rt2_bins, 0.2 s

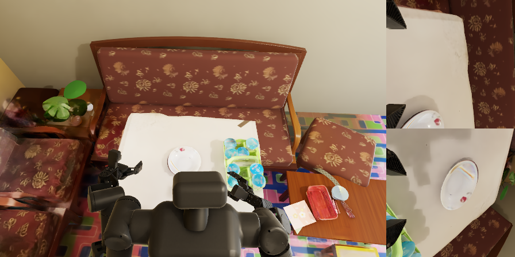R 301 -147 109, 63 55 -55, 78 -46 43, 69. L 375 328 150, 78 -23 -58, -26 -96 3, 108. Camera -140 2 1232, 55 2 -84, 4 -100 0

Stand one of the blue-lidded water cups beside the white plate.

0 123 115 128 144 143 111 89 128 128 128 128 128 128 0
